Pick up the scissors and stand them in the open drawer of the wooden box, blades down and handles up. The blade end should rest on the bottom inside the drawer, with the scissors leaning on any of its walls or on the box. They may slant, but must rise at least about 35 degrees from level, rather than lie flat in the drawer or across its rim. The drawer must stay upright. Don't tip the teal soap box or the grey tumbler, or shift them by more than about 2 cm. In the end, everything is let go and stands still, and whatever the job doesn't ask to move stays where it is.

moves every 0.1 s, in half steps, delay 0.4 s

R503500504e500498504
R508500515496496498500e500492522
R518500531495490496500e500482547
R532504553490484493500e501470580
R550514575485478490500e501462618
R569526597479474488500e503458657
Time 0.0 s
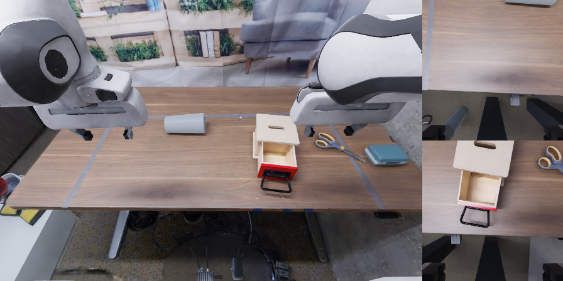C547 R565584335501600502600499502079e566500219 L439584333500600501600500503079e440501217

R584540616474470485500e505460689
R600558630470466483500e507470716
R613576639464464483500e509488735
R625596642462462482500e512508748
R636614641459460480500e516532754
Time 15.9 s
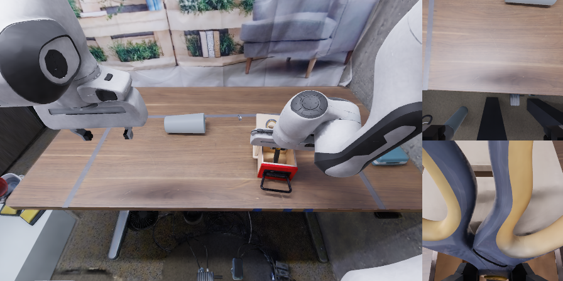C547 R555634368507592538599499484024e569502287 L439584333500600501600500503078e440501217

hold
hold
R498500499500500500526
R500500500500500500526
R500500500500500500525
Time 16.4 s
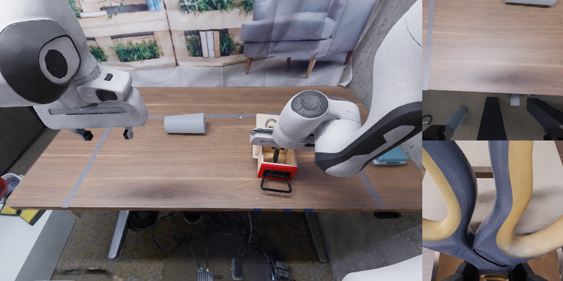C547 R555634368506592538599500485024e569502288 L439584333500600501600500503078e440501217

R500500500500500500505
hold
hold
hold
hold
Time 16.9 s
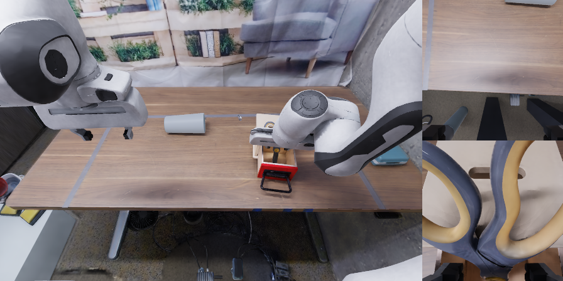C547 R554634368506592538599500485050e569502288 L439584333500600501600500503078e440501217

hold
R499480479
R496458462
R494424439498500499530
R493394421499500497530
R494372411500498496517e470442281
R501364401501498494500e483452254
R506396410499498493500e491468296
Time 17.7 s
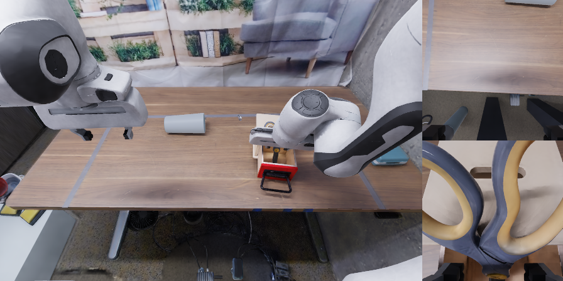C547 R554632368505592538599501484055e568501285 L439584333500600501600500503078e440501217

R506430423498498495500
R509468440
R514494458495498496500
R515504469495498497500
R511506477493498497500
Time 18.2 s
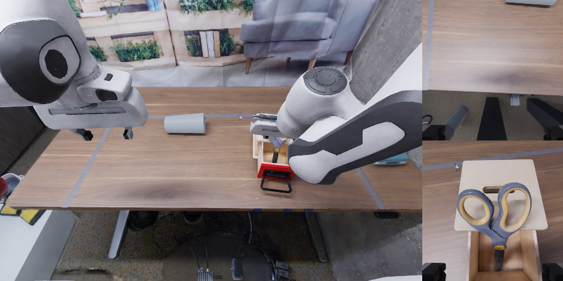C547 R551614360505592539599502483078e565494261 L439584333500600501600500503078e440501217

R510502483
R505498489
R501496494
R499496497
hold
